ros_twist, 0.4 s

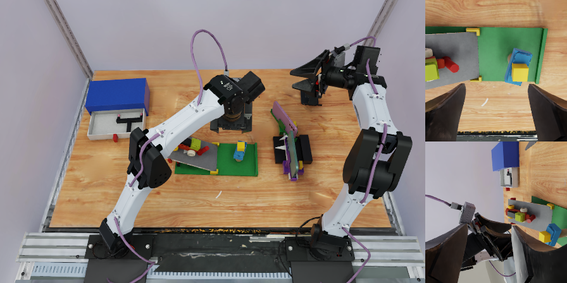R 442 -232 289, 52 81 -27, -7 -27 -96, 50. L 331 -37 178, 44 -1 -90, -3 -100 0, 69. Camera -196 -4 958, 52 2 -85, 1 -100 -2

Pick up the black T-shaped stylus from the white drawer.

right_twist: {linear: {x: 0.000, y: 0.000, z: 0.000}, angular: {x: 0.00, y: 0.00, z: 0.00}}
right_gripper: {position: 0.050}
left_twist: {linear: {x: 0.057, y: 0.146, z: 0.005}, angular: {x: -0.01, y: 0.06, z: 0.05}}
left_gripper: {position: 0.070}
